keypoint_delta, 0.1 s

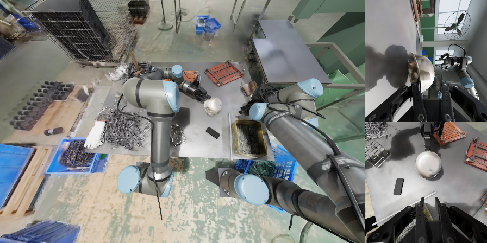R 365 600 344, -38 89 24, 55 1 83, 33. L 169 646 472, 83 10 -55, 9 -99 -6, 48. Camera 753, -4 91 41, 100 4 0

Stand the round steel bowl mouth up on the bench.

R503493498503500504498500496 L502499499499503500501494500
